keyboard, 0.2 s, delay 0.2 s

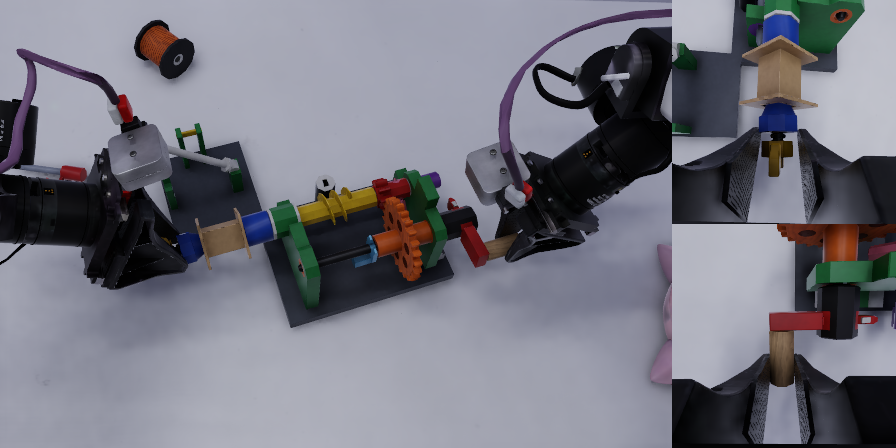R 207 613 309, -60 77 -21, -33 1 94, 18. L -130 613 297, 84 50 21, 33 -17 -93, 30. Camera 706, 5 88 47, 100 -5 0

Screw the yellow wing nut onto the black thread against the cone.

R> a1 f5 w1 x18 L> a1 x5
